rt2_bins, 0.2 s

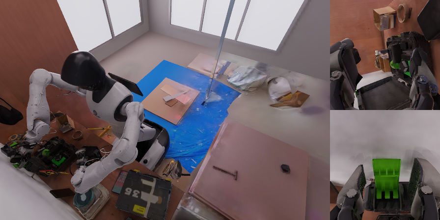R 617 -177 336, 88 5 -47, 5 -100 0, 57. L 350 39 248, -55 -76 -35, 13 33 -93, 65. Camera 473 769 1278, -55 -34 -76, -53 85 0

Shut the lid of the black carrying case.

0 127 128 128 128 129 128 203 128 128 128 128 128 128 115
